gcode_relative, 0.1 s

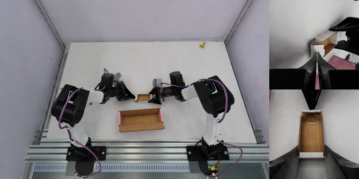R 310 -30 18, 0 95 -31, 100 0 0, 45. L 316 68 29, 37 -75 -56, 2 -59 81, 0. Camera -167 21 946, 50 4 -87, 0 -100 -4

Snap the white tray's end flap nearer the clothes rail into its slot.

T1 G91 G1 X0.0 Y0.0 Z0.0 A0.0 B0.0 C0.0 S38.2
T2 G91 G1 X0.7 Y1.9 Z-1.2 A-0.3 B0.0 C-0.3 S13.4
